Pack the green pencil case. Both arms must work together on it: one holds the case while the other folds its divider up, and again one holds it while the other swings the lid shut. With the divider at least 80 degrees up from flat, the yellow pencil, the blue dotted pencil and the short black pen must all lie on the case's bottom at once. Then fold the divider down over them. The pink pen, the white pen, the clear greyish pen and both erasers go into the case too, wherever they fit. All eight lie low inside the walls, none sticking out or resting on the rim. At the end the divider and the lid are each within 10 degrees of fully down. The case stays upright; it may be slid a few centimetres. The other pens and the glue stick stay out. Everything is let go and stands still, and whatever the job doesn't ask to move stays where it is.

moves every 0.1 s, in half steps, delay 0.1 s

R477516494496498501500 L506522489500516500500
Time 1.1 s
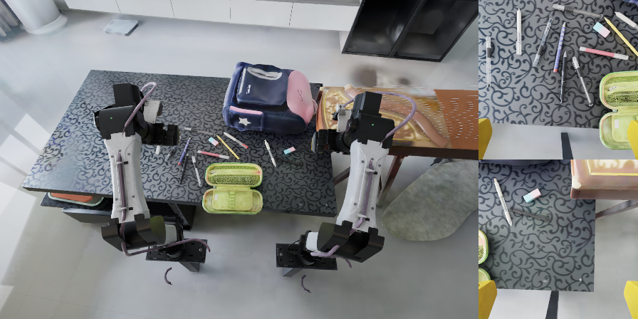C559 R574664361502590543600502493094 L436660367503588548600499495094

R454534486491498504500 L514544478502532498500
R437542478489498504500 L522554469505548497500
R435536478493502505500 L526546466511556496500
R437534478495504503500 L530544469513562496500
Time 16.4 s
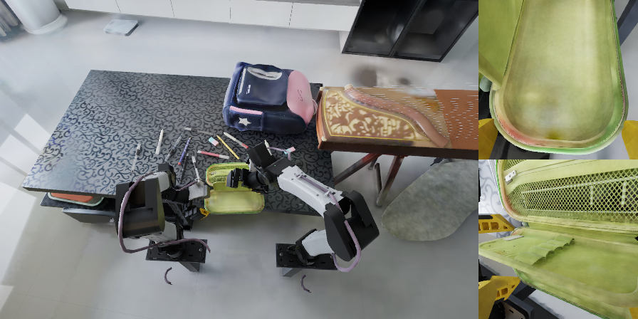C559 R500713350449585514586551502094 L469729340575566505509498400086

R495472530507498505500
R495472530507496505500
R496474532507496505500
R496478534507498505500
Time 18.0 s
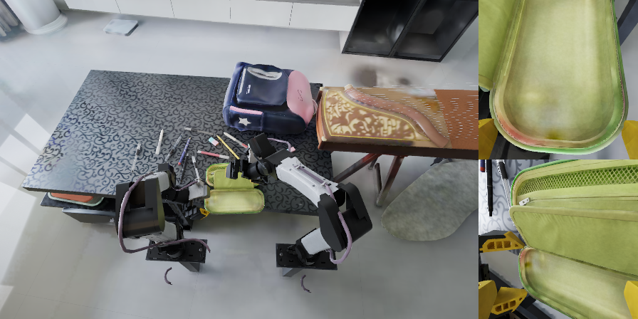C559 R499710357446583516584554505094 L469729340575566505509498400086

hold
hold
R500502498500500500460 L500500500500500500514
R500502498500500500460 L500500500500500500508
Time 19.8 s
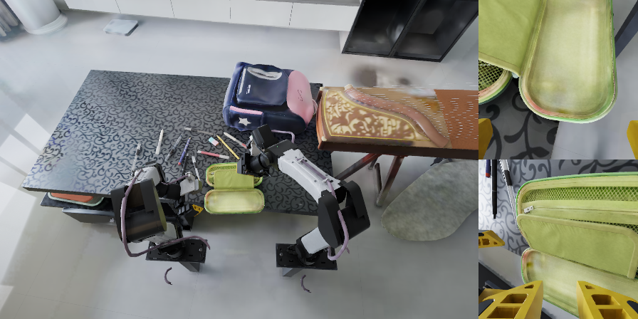C559 R502705361448584514586551507023 L463721343576565510514498401094

R480488565512482480500 L462480572501466531500
R480488567514480480500 L464482575490456531500
R480492567514480480500 L469486572481452527500
R480496567516478479500 L467488569477448526500
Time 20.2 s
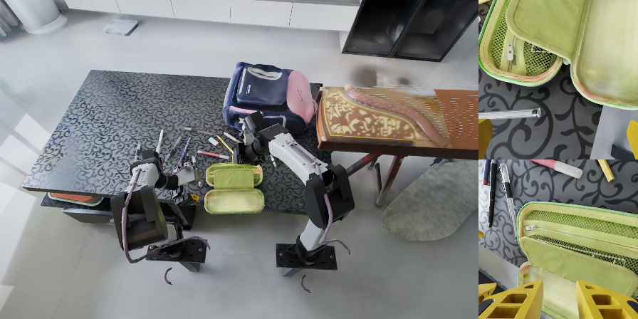C559 R498703371454588512588544516023 L458718353564574522526506404094

R482498566516478479500 L465492569473446526500
R480500565516478479500 L463494570473444526500
R478504563516478479500 L460500572471444523500
R477508561514478478500 L460502572473444524500
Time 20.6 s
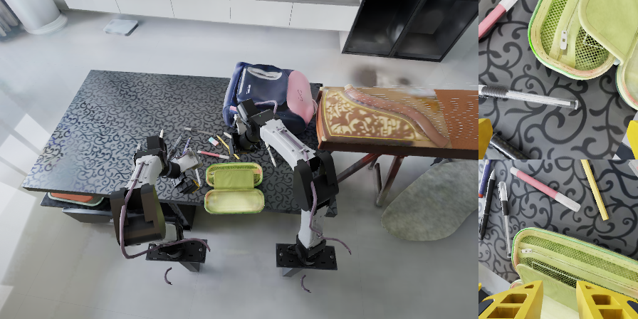C559 R496702382460591513590535527023 L454716364548584526546501411094

R477514557514478478500 L460502576475444526500
R478518555514478478500 L460502576475446526500
R480524553514478478500 L458500574477446526500
R480530553514478478500 L459502570475446528500
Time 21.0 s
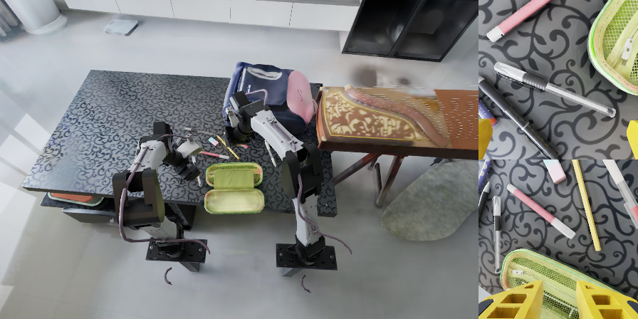C559 R492704391466593515589526538023 L450717375532592523566496425094

R482538552516478479500 L462502566477446528500
R483544548516478479500 L462502566479446529500
R484550542516478480500 L459504570477446526500
R482552543516476480500 L455504577477446524500
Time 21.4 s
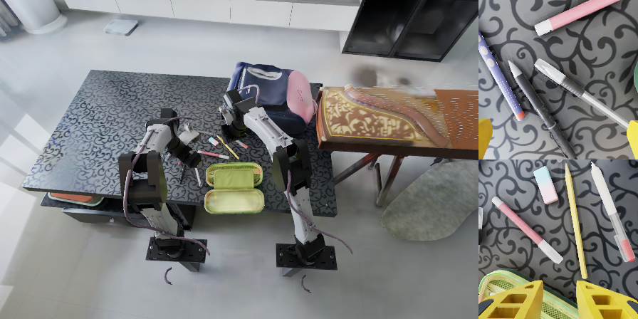C559 R489709400472594518586517548023 L446717385516597515581495442094

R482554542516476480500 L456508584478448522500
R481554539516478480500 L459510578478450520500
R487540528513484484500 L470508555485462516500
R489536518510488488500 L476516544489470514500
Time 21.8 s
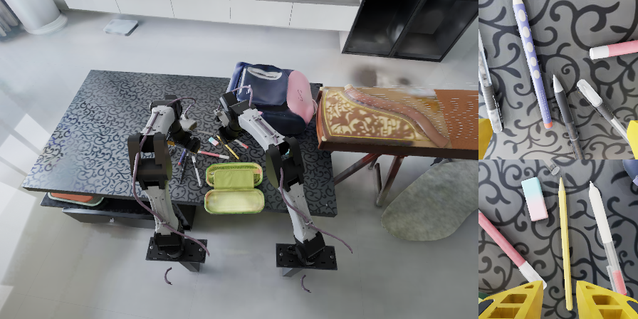C559 R487718406477595521581508557023 L442718397506600503593496463094

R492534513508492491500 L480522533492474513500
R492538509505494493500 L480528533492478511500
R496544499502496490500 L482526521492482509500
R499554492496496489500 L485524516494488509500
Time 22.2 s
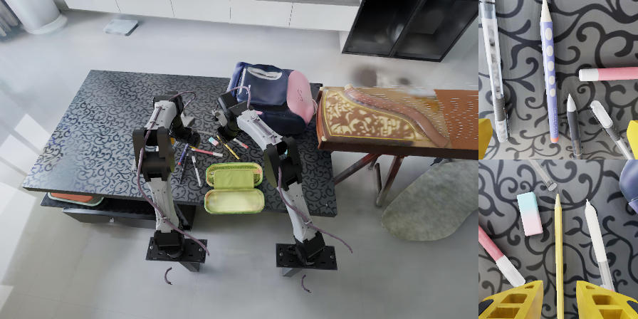C559 R486719409476594526579503561023 L440722401503600499596497473094

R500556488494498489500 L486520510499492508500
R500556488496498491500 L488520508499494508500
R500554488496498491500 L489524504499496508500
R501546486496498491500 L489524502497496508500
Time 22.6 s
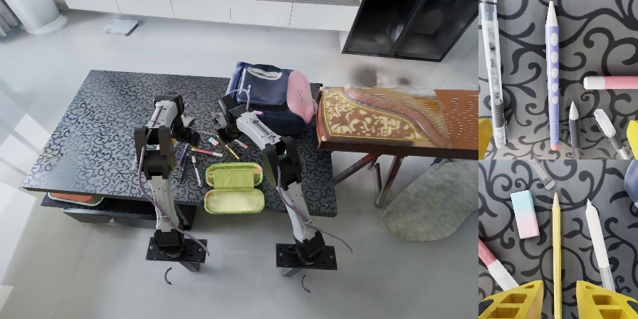C559 R486723410477594526579503561023 L440723402503600498597497476094

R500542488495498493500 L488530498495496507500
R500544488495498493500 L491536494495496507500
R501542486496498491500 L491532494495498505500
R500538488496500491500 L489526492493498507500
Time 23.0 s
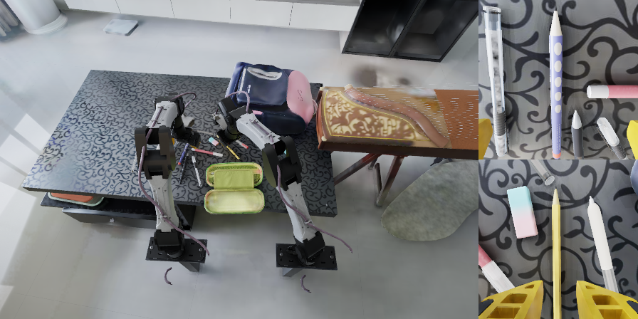C559 R486725410477594526579502562023 L440725403502600499597498477094

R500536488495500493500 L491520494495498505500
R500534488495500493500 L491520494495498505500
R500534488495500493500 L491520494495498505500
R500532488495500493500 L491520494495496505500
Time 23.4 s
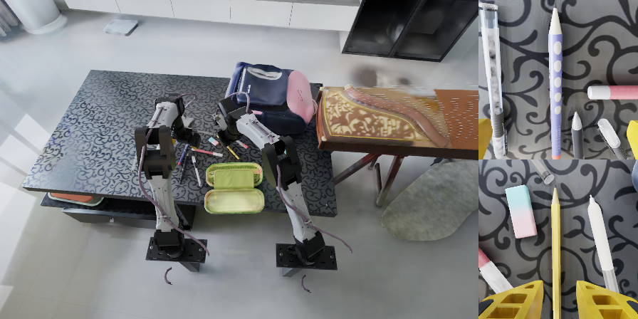C559 R486726409477594526579502562023 L440726403502600499597498477094

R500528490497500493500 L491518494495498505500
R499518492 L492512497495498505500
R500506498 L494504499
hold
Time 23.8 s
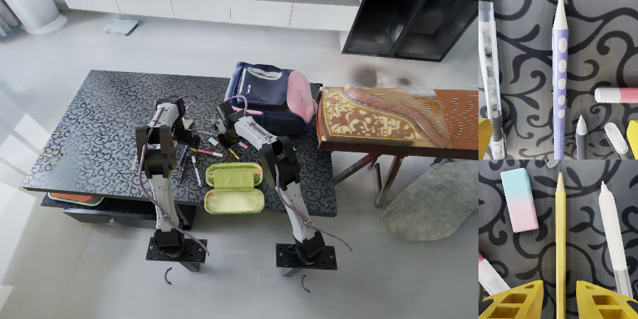C559 R486730408480595524578501562023 L439728402500600496597499477094

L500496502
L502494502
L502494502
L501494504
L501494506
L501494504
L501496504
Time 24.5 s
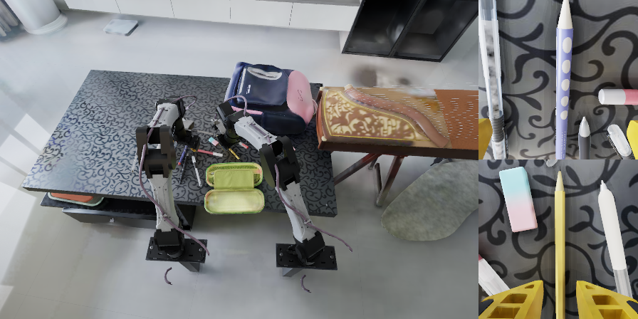C559 R486730408480595524578500562023 L438728402499600496597500478094

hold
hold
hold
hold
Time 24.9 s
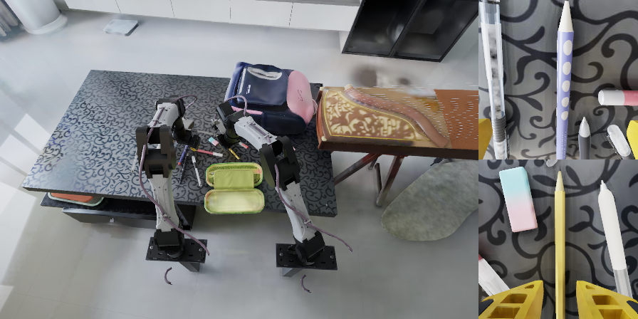C559 R486730408480595524578500562023 L438728403499600497597500478094

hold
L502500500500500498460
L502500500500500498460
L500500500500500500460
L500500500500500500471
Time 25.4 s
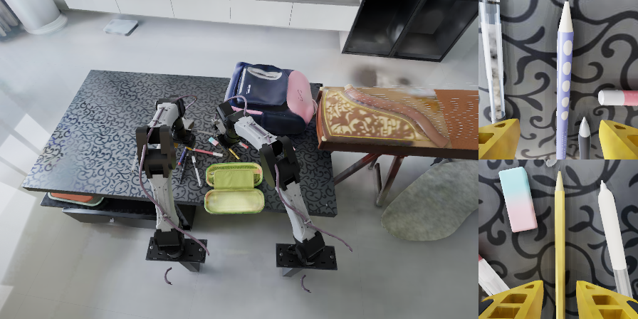C559 R486730408480595524579500562023 L438728403499600497597500478043

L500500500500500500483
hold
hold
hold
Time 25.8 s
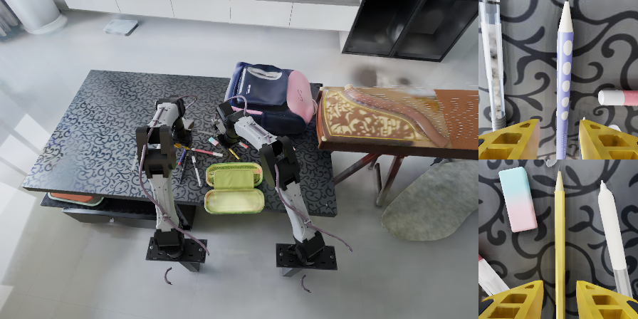C559 R486730408480595524579500562023 L438728403499600497597500478026

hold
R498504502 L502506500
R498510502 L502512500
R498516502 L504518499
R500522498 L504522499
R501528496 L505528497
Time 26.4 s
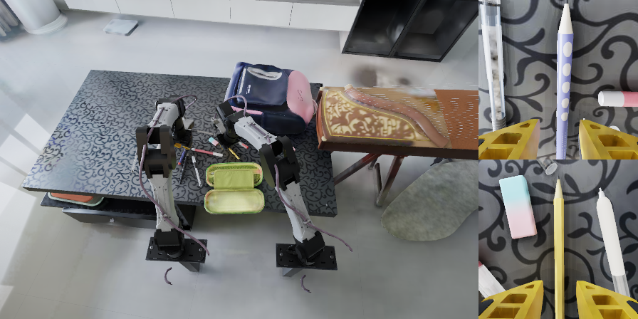C559 R485730409479594526579500562023 L439728404499600497597500478026

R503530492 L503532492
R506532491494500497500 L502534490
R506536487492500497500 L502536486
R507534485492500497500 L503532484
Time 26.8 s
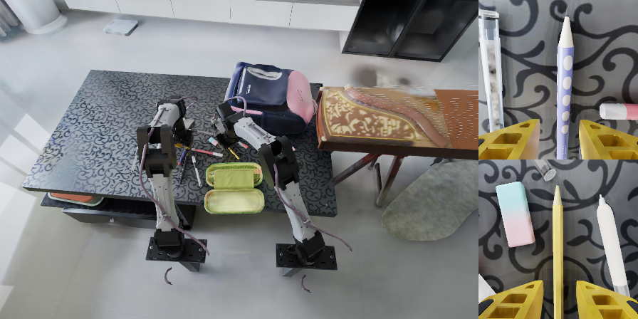C559 R485731410479594527579500562023 L439730405499600499597501478026

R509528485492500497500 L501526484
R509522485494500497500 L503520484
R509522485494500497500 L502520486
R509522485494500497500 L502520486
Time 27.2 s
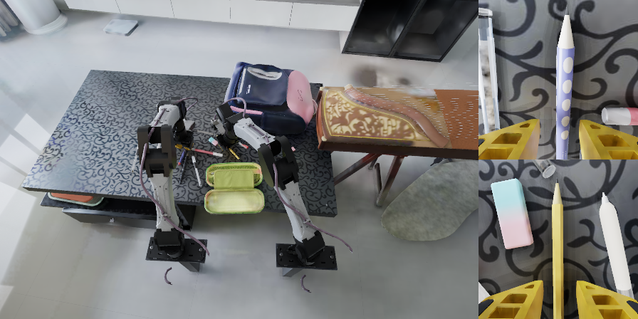C559 R485733410479594527579500562023 L439731404499600498597500478026

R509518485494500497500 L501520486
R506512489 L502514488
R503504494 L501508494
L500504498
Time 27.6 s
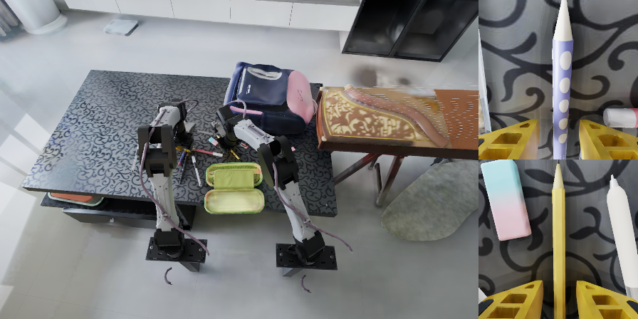C559 R486735408480595525579500562023 L439733403499600496597500478026

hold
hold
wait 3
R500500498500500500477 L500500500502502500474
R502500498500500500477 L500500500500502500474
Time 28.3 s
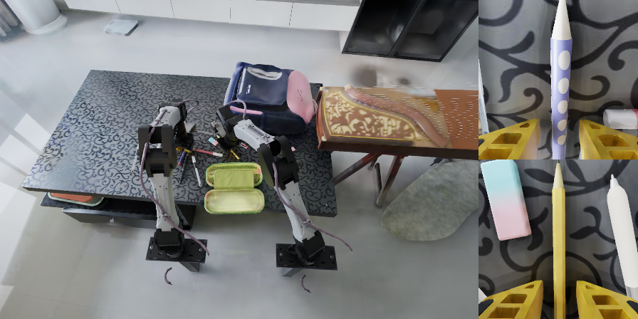C559 R486735409480595525579500562015 L439734403499600496597500478018

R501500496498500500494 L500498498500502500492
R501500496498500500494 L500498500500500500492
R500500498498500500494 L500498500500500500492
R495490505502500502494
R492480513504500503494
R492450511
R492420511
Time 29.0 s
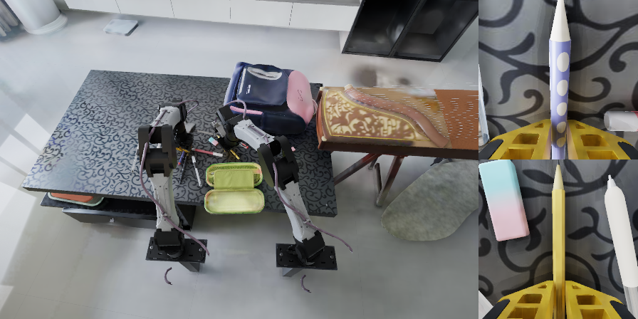C559 R486735408481595524579500561007 L439734403499600496597500478009

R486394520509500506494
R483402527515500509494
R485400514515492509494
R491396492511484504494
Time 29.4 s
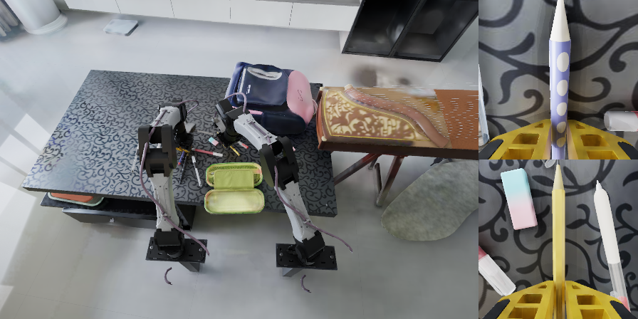C559 R487727407483596522579500561007 L439734403499600496597500478009

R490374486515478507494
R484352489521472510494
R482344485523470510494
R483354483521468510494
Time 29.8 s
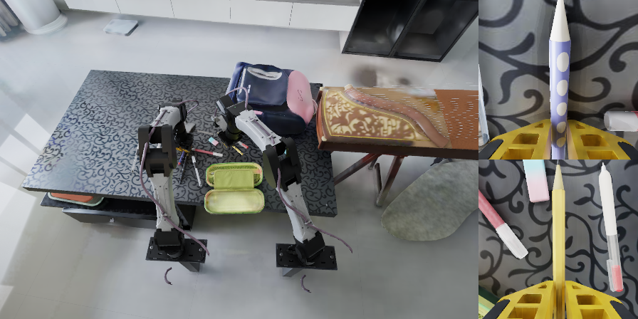C559 R489718402484597517574501567007 L439734403499600496597500478009

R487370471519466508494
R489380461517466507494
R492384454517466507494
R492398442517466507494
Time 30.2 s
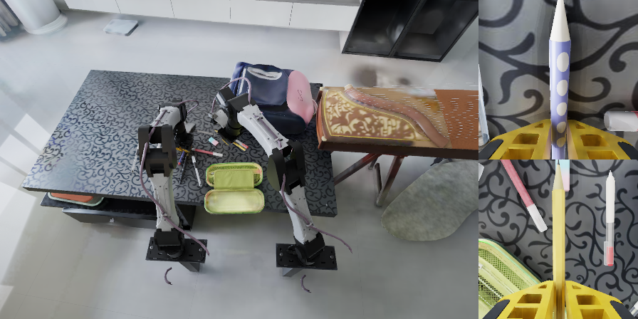C559 R489704395481597516565500576007 L439734403499600496597500478009

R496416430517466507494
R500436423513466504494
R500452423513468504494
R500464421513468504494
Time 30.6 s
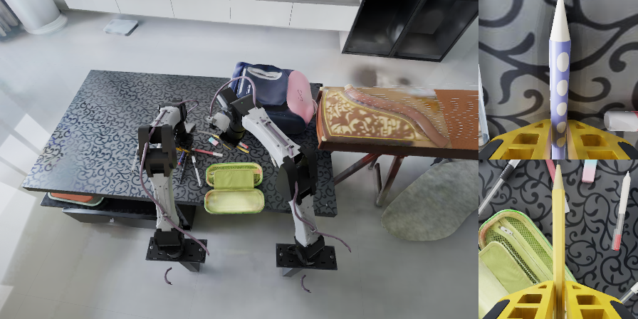C559 R491694383478596517553497585007 L439734403499600496597500478009

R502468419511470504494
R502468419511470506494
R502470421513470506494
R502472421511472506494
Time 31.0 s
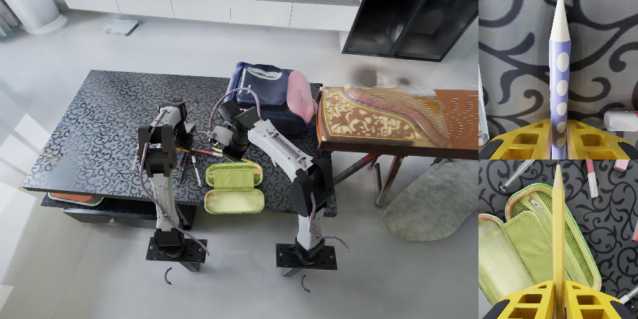C559 R493693369477596515542496591007 L439734403499600496597500478009

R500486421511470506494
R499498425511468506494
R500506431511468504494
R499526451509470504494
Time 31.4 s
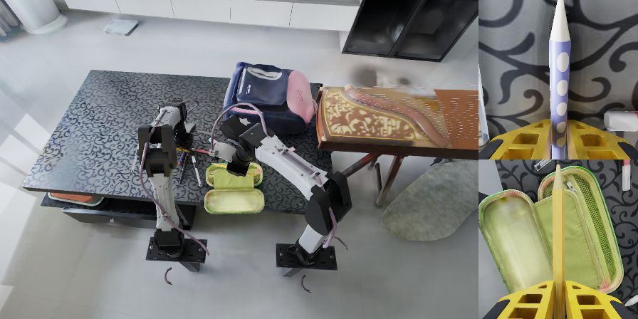C559 R494695355474596514529494595007 L439734403499600496597500478009

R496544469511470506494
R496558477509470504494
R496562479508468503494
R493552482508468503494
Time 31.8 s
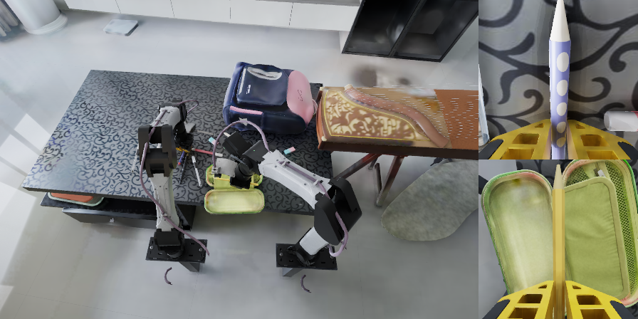C559 R496706349472595513517491598007 L439734403499600496597500478009

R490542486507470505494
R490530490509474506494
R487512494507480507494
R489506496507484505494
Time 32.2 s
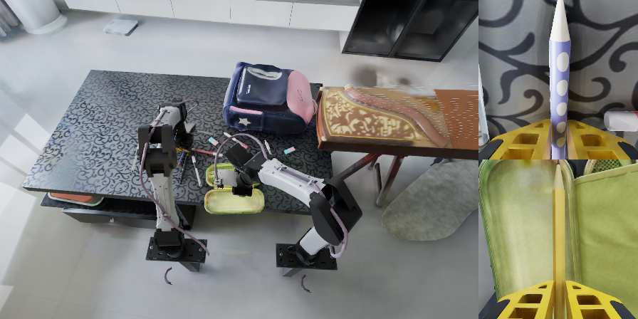C559 R496716346472595511507491599007 L439734403499600496597500478009

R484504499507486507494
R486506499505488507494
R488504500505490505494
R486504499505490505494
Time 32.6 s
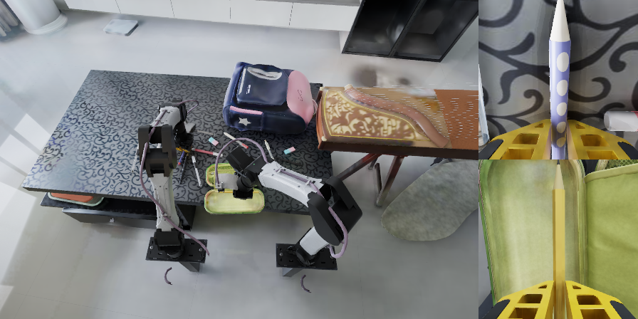C559 R496720346470595511503490599007 L439734403499600496597500478009

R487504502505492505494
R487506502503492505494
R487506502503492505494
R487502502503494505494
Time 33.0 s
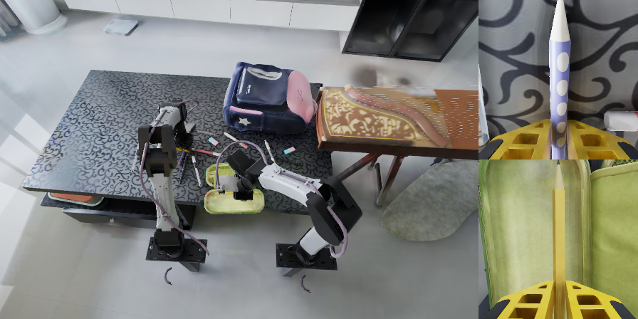C559 R496721345470595511502489599007 L439734403499600496597500478009

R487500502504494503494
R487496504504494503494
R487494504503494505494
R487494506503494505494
